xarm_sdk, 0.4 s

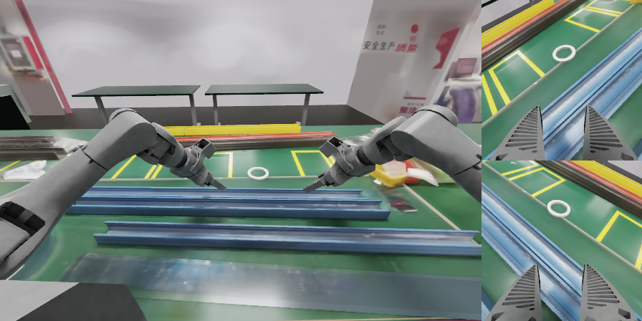R 359 -229 133, 55 26 -79, 63 -75 19, 82. L 367 147 129, 58 -29 -76, -62 -76 -19, 82. Base. Camera -240 30 576, 87 3 -50, 2 -100 -1
right.set_servo_cartesian([359.0, -228.8, 133.1, 166.3, -35.5, 47.9])
right.set_gripper_position(584)
left.set_servo_cartesian([366.8, 147.3, 129.3, -166.3, -38.1, -47.9])
left.set_gripper_position(583)
base.move(0.0, 0.0, 0.0)

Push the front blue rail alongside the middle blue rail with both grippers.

right.set_servo_cartesian([293.8, -248.7, 127.6, 168.5, -22.2, 61.5])
right.set_gripper_position(469)
left.set_servo_cartesian([296.3, 157.0, 127.4, -168.1, -22.3, -62.3])
left.set_gripper_position(470)
base.move(-0.1, 0.0, 0.0)
